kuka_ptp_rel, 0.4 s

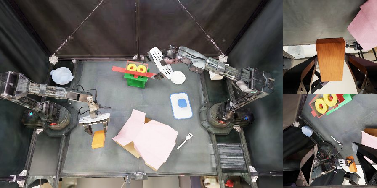R joints -19 -6 -3 -2 65 115, 152 -45 309, 22 52 -83, -64 -57 -53, 72. L joints 6 -13 49 -47 60 -67, -118 207 117, -63 -14 -76, 14 -99 6, 55. Camera -308 4 1033, 42 -2 -91, -2 -100 1

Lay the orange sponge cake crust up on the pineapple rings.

R: PTP_REL {A1 0.81, A2 -9.38, A3 6.74, A4 11.88, A5 -5.81, A6 28.09}
R: GRIP(73.4)
L: PTP_REL {A1 11.72, A2 1.88, A3 5.84, A4 -32.04, A5 2.14, A6 16.43}
L: GRIP(14.1)
